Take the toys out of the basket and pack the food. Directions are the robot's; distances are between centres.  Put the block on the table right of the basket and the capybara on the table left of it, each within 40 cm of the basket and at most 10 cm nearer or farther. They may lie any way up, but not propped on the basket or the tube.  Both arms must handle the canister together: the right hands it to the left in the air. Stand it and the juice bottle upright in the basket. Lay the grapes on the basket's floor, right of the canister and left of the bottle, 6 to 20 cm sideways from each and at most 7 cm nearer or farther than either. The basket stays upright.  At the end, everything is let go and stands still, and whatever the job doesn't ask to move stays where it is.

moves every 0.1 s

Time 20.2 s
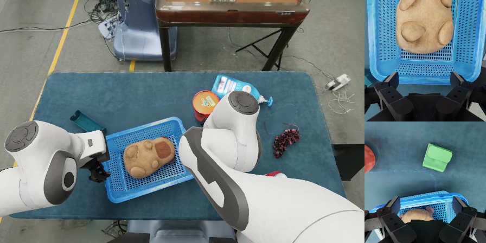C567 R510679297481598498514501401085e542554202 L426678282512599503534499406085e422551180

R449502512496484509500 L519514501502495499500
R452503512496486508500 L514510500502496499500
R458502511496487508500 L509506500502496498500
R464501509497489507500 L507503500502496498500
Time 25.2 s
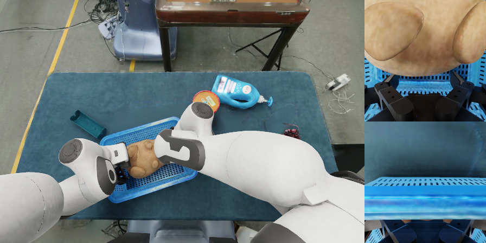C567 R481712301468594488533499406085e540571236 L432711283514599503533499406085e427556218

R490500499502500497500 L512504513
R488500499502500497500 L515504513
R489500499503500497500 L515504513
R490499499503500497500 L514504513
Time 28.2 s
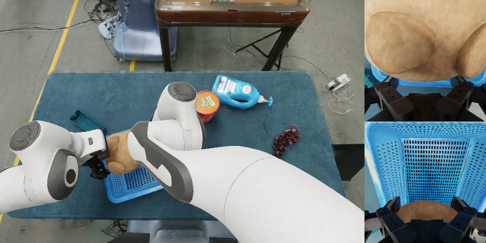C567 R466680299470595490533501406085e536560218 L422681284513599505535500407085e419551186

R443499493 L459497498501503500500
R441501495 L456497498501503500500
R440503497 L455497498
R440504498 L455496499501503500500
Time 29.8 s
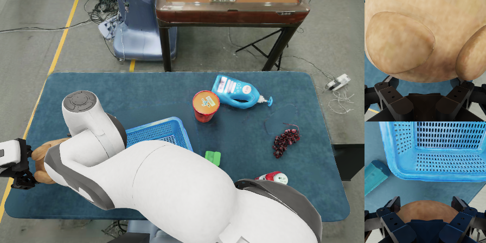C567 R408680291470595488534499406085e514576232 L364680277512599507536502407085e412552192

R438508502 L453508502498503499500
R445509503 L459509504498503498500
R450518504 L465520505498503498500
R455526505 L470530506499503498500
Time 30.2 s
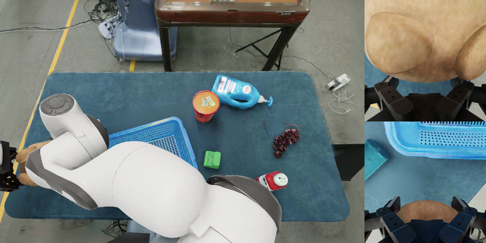C567 R396682290470595487534498406085e507584234 L352682275512599506535502406085e409553199

R465536506503501499500 L480542506499503498500
R472543507503501499500 L487551507499502499500
R478539507503501499500 L493548508
R481537508504501500500 L496548509
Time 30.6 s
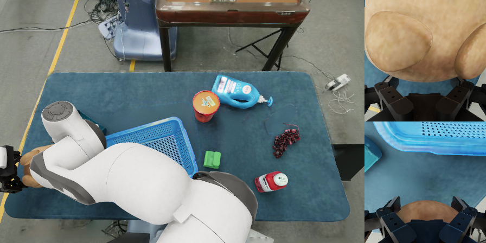C567 R392693289472595486534496406085e502591236 L348693275513599505535500406085e407556211

R482533509505501501500 L498544510
R483529509505501501500 L498541509
R483519508505501502500 L499531508
R483516507505500502500 L498527507
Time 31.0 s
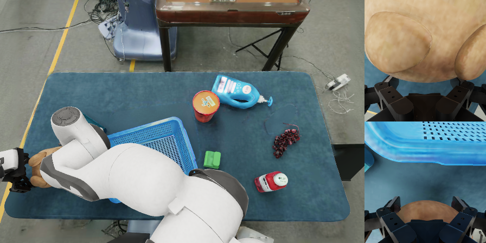C567 R392702290472595485533495406085e500596238 L348702275513599504535500406085e405559220

R483513507506500502500 L499524507
R483512507506500502500 L499523507
R484512507506500501500 L499522506
R484510507506500501500 L499520506
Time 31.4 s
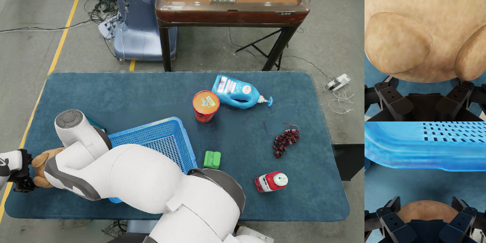C567 R392706290472595485533495406085e499598239 L347706276513599504535500406085e404561224

R484509507506500501500 L499519506
R484509507506500502500 L500518507
R484509507505500502500 L500519507
R485509507505499502500 L500518506
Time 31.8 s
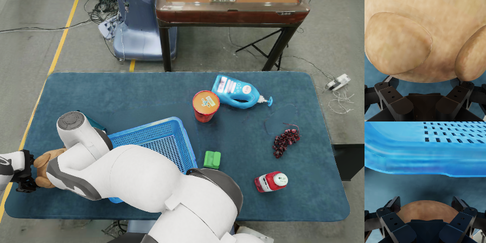C567 R391709290472595485532495405085e498600239 L347709276513599504535500406085e403563226

R485507507505499501500 L500516506
R485504507506499502500 L500513506
R484501507506499502500 L500510506
R485500507506499502500 L500509506
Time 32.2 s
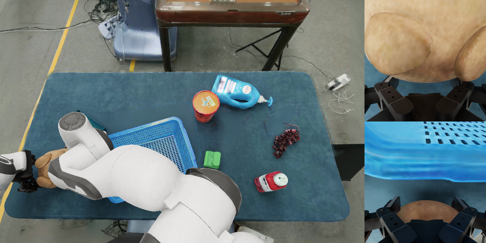C567 R391710290472595485532495405085e498601240 L347711276513599504534500406085e403563227

R485500507506499501500 L500509506
R485500506506499501500 L501508505
R485500506505499501500 L500507504
R486500504504499501500 L501505503
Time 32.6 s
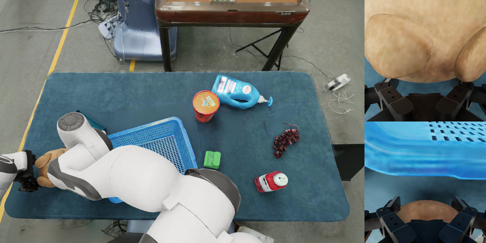C567 R391710291472595487533497406085e498601239 L347712276512599505534500406085e402564228

R487500503504500501500 L502504503
R489501503503500501500 L503503503
R489501503503500501500 L503503503
R489501503503500501500 L503503503
R496502504503500501500 L497502500500502499500
R503503505503501501500 L491501498
R509504506503501501500 L485500495
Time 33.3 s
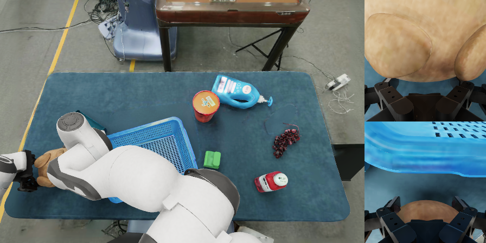C567 R390710291471595488533498405085e498601239 L346712277512599505533501406085e402564228

R516505506503502501500 L480499493500502499500
R523497506 L478492492
R527488506 L476484492499502499500
R529469505 L477469492
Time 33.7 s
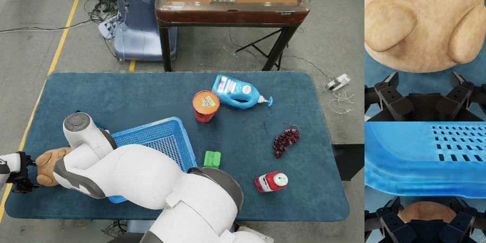C567 R393710294470595490530499405085e499599240 L342710275513599505531501405085e401564227

R528453503 L478455492
R527439500 L481440492
R528431497 L484429492
R531432496 L493426494500499499500
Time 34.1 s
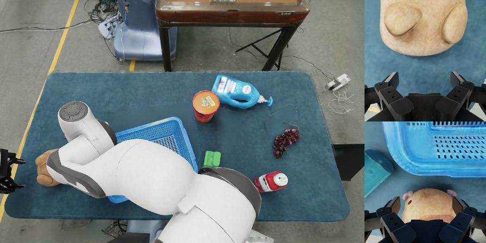C567 R396694297468594492529501404085e505590238 L336696275514599504529500404085e402560219

R534436496499499498500 L501427496500500498500
R539454497499500499500 L517442501499502496500
R543471499499501500500 L528457505498504495500
R542486498 L531471505498504495500
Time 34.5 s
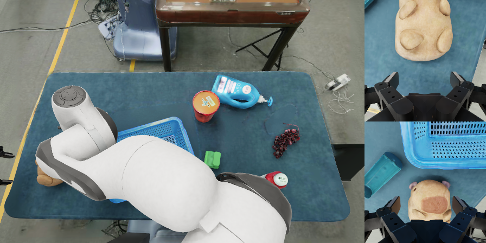C567 R402679298467594492528502404085e511581234 L341679277518598506524501403085e406555207

R543495498499501500500 L535481507497505494500
R541498499 L537485507497506494500
R541498500500502502500 L540486508497506493500
R532498498 L527488505497503495500
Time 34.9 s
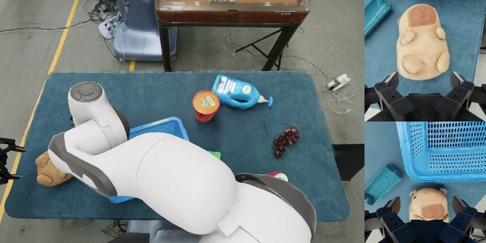C567 R411678300466593491526500403085e516577234 L353675281525597503516499401085e408554205

R533498499 L528487506498503495500
R534497499501501501500 L530486508499504494500
R536497500501502502500 L536484511499505493500
R531497499 L527486509499503494500
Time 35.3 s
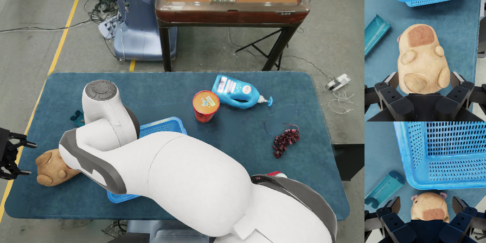C567 R417678302463593492524501403085e519574233 L363673284531595500509497400085e410553204

R533497499501502501500 L529485510499504494500
R535497500501502502500 L531485511499504493500
R537497500501502502500 L535484513499505492500
R546497503501503503500 L537484514500506492500
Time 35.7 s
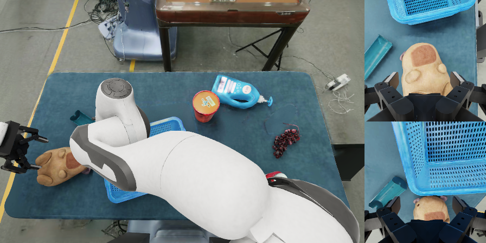C567 R423677304460592492521501402085e523572232 L374670288537593497503496400085e411553204

R554498505501504503500 L537485514500507493500
R551498504502503503500 L529488511500506494500
R553499504502504503500 L522490508500505495500
R554499503502504503500 L517492506500504495500
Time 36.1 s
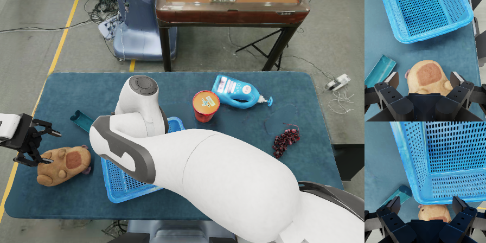C567 R435677308456589494517502401085e529569230 L385667292541591494496496400085e412553204

R556499503501504503500 L514493505500503495500
R558500504501505503500 L514494506500503495500
R560500505501505503500 L514495507499503496500
R560500505502505503500 L514496508499503496500
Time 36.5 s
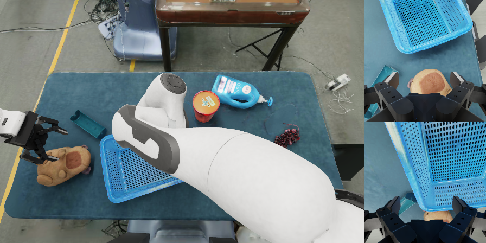C567 R449676312451587496512502401085e535566228 L391666294545589493492497400085e413553205

R545500500502503502500 L508497506499502497500
R544500500502503502500 L507498506499502497500
R545500500501504502500 L508499506499502497500
R550501502501504503500 L510499508499503496500
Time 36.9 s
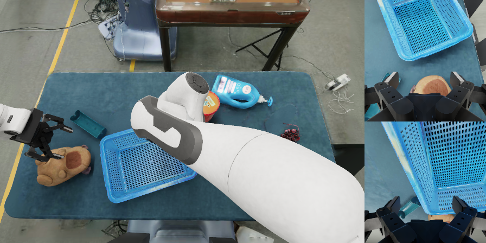C567 R460676315447585499507503400085e539564226 L395665295547588492489497401085e413553205

R542501500501503501500 L507500507499502497500
R545501500501503501500 L508500507498503497500
R546500499500503502500 L508499508498503497500
R550499499500504503500 L511499509498503496500
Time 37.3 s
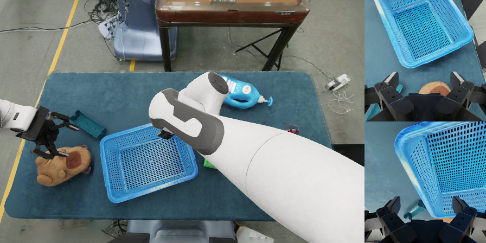C567 R471676319444583502503504400085e543563225 L400665297549587490486497401085e414553207

R542499496499503502500 L506499508499502497500
R544500497499503502500 L507500508499502497500
R545500498499503503500 L508499507499502497500
R550500500500503503500 L511499508499503496500
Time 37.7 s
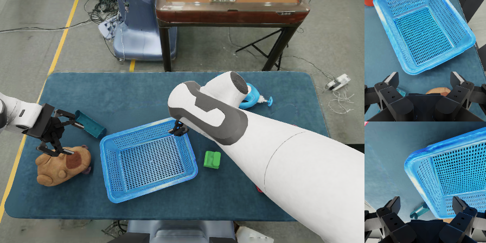C567 R482676322441581504498504400085e546563225 L404665298551585489483498401085e414554208

R542500498500502502500 L507499507499502497500
R544500498500503502500 L507499508498503497500
R544499498499503503500 L508499508498503497500
R549499500499504504500 L510499509498503497500
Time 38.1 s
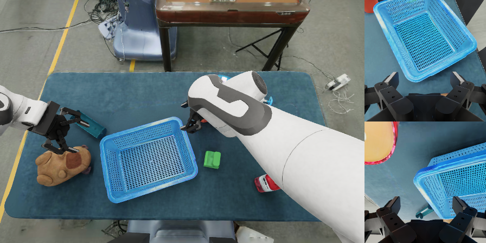C567 R493676325439579506494504400085e550563224 L409664300553584487480498402085e415554210

R540499497499503503500 L507500508499502497500
R542499499500503503500 L507500508499502497500
R542499501500503504500 L508499509499503497500
R546498503500504504500 L510498509499503496500
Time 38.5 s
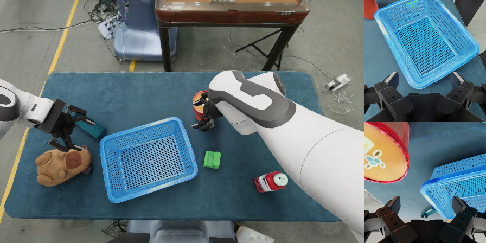C567 R505677327436577509490503401085e553563224 L413664301555583486477499403085e415555212

R537498501500503503500 L506499508499502497500
R539498503500503504500 L507499509499502497500
R540498505499503505500 L508499509498503497500
R545498507499503506500 L511499510498503497500
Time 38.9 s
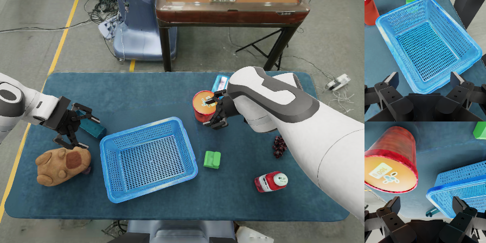C567 R516676329435575511486503401085e556563224 L417664303557581484474499403085e416555213

R535500506500503505500 L507499508498502498500
R537501508500503505500 L507500509499502497500
R538503509500503506500 L508499509499503497500
R543502510499504506500 L510499510499503496500
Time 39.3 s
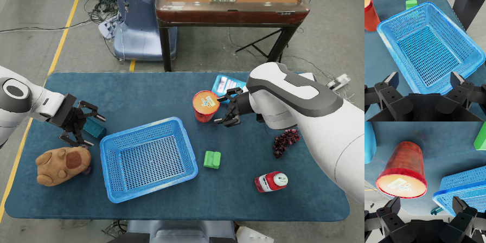C567 R527675332432572514482502402085e560564225 L422663305558579482471500404085e417556215

R534502508500503505500 L506499508499502497500
R537505509500503505500 L507499509499502497500
R538507510500504506500 L508499509498503497500
R534507510500504506500 L507499509498503497500
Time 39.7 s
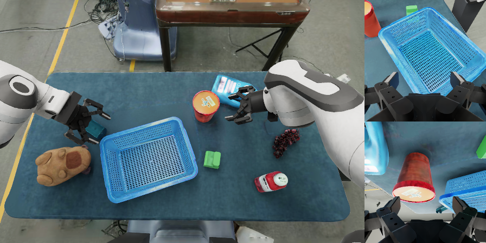C567 R537676335431570517477501403085e564566227 L426663306560578481468501405085e417556217

R526519509499506504500 L506500509499502498500
R516531508499508503500 L504500508499502498500
R503540506499508501500 L500500506
R495542505500508499500 L497500505
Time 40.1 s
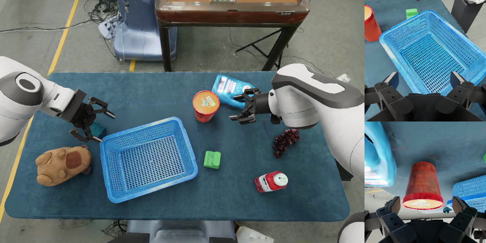C567 R542683338430568522470500405085e567570230 L429663307560577479466501406085e418557219

R492539503500507498500 L494499504
R491533500500506497500 L494499504
R495523497500504498500 L494499503
R498518496500504498500 L494499503
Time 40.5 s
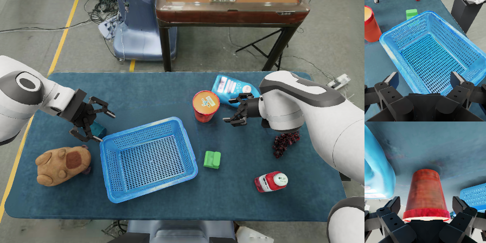C567 R538692339432569525465499406085e568573235 L429663308561577479466501406085e418557219

R500516496500504498500 L493500503
R501515495500503497500 L494500502
R500515495500503497500 L496501501
R500515495500502497500
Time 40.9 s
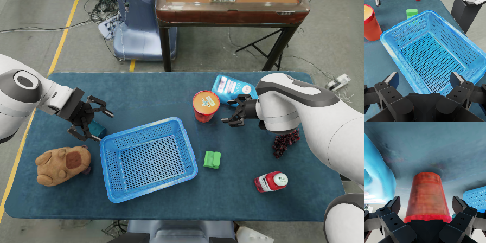C567 R538695340433569527462499407085e567574236 L428663309561576478466500406085e417558221

R500515495500502498500
R500515494500502498500
R501513494500502498500
R502510494
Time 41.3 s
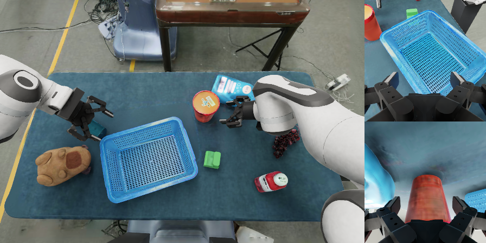C567 R537697340434570527461499408085e567575237 L428663309561576478466500406085e417558221

R503507494
R503505494
R504505494
R503504494
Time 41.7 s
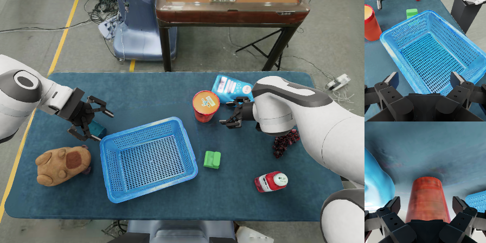C567 R537699340434570528460499408085e567575237 L428663309561576478466500406085e417558221

R502502495
R501500497
R501498499
R501498499
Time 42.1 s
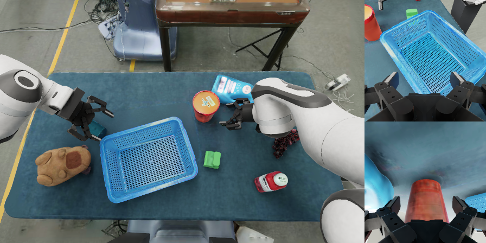C567 R537700339435571528460500408085e567575237 L428663309561576478466500406085e417558221

R501497500
R501498499
R501498499
hold
hold
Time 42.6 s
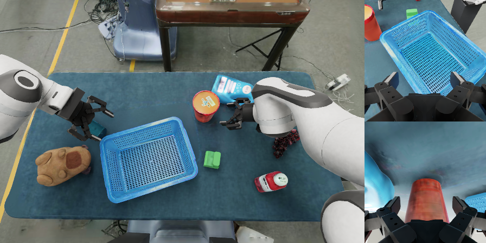C567 R537699339435571528460500408085e567575237 L428663309561576478466500406085e417558221

hold
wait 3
R489510504
R479519508
R473527511
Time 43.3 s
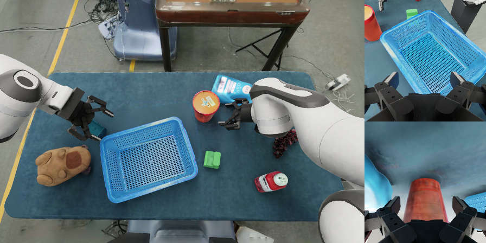C567 R535700338435571528460499408085e566575238 L428663309561576478466500406085e417558221

R471533514
R479527515
R483525518
R487521520
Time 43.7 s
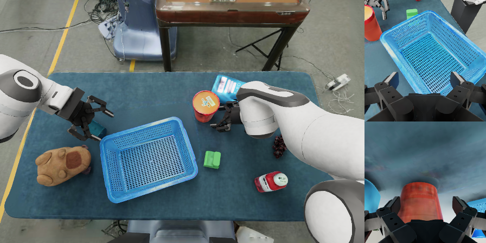C567 R528707339436572526461499408085e564579242 L428663309561576478466500406085e417558221

R490518520502501501500
R489517519
R489516518
R490514516
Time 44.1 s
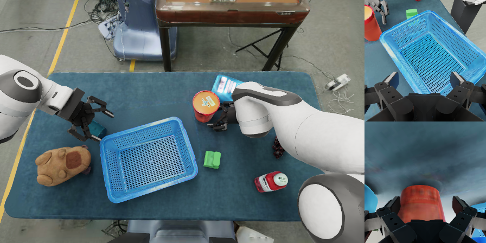C567 R525710341436572527461499408085e564582244 L428663308561576478466500406085e417558221

R491513516
R492513515
R492512515
R492512515
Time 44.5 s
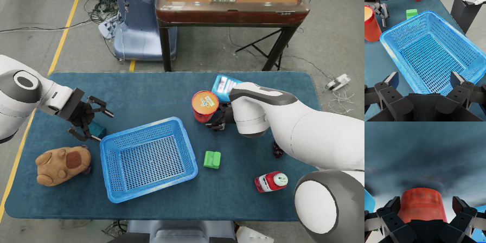C567 R524713341436572527461499408085e564584246 L428663308561576478466500406085e417558220

R492512515
R493510514
R494509513
R496507513
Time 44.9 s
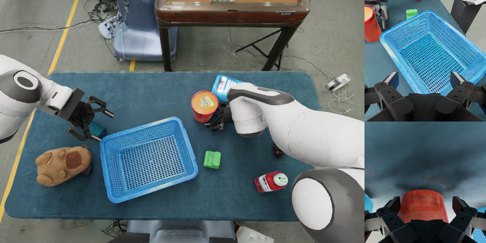C567 R522714342436572527461499408085e563585247 L428663308561576478466500406085e417558220

R497506512
R497506512
R497506512
R498505510
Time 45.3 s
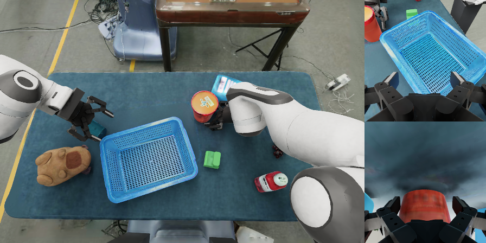C567 R522715344436572527460500408085e563586248 L428663308561576478466500406085e417558220

R499504507
R501502504
R501500502
R502498500
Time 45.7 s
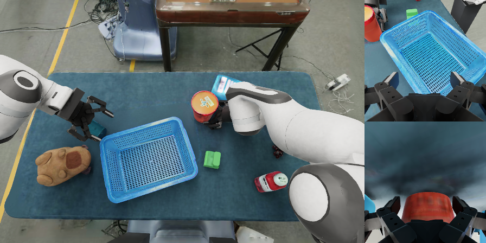C567 R521716345436571528460500408085e564588249 L428663308561576478466500406085e417558220

R501497499
R500498498
R500498498
R499499498
R500499497
R500499498
R500499497
R500499497
R500499497
R500499497
R500499497
R500499497
R500499498
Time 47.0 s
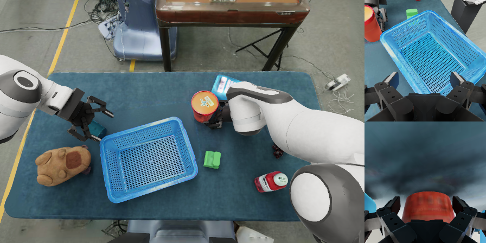C567 R522716345435571528460500408085e565588249 L428663308561576478466500406085e417558220

R500499498
hold
hold
hold
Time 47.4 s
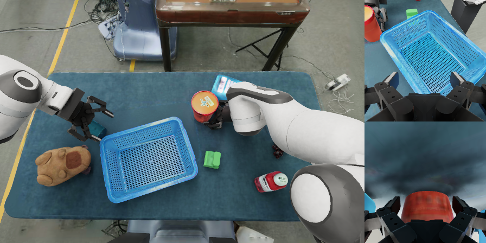C567 R521715345435571528460500408085e564588249 L428663308561576478466500406085e417558220

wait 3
R498500501
R496500501
R495500501
R493500501
R494500501
R495500501
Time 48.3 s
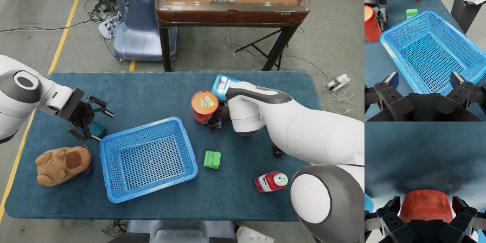C567 R520715345435571528461500408085e564588249 L428663308561576478466500406085e417558220

R497500501
R498500502
R498500502
R498500502
R498500502
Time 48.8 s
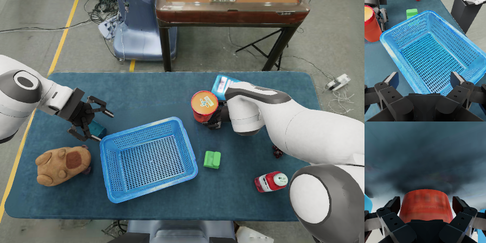C567 R520715345435571528461500408085e564588249 L428663308561576478466500406085e417558220

hold
hold
hold
hold
